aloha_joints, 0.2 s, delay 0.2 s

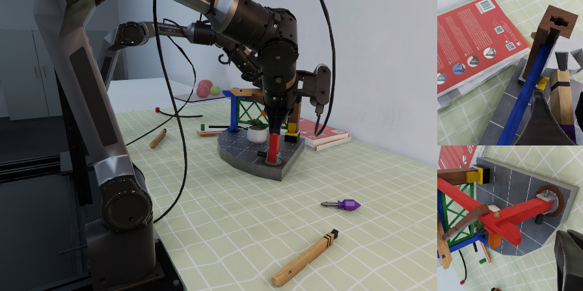R joints -7 79 -52 54 48 3, 342 -200 181, 48 52 -71, -49 -51 -71, 0. L joints -25 115 -105 -7 40 8, 503 48 192, 61 -36 -71, -51 -86 0, 28. Camera -46 -676 337, 42 84 -34, 89 -45 0
[-0.437, 2.014, -1.831, -0.124, 0.697, 0.135, 0.28, -0.115, 1.383, -0.911, 0.944, 0.840, 0.058, 0.00]

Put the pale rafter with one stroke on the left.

[-0.376, 1.919, -1.810, -0.186, 0.761, 0.086, 0.29, -0.115, 1.383, -0.911, 0.944, 0.840, 0.058, 0.00]
